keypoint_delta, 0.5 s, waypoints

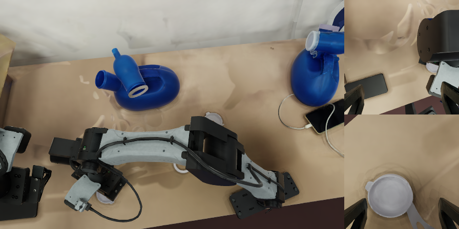R -178 760 124, -15 96 -25, -87 -1 49, 83. L -290 558 124, 7 89 44, 99 0 -16, 88. Camera 803, 2 91 42, 100 -3 0

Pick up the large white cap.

R502507501512500504504504508 L500500500503500501494499501
